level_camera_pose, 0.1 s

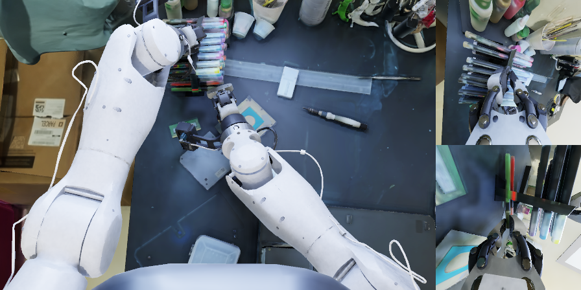R 2 975 417, -27 44 86, -22 -89 39, 7. L -45 880 500, 32 77 55, 86 -48 18, 0. Camera 1017, 0 96 28, 100 0 0
R501744354473544586478411539007 L489720375532577555586452518000

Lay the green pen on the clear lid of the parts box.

R508742354474544586478411539000 L488721374532578554586452518000
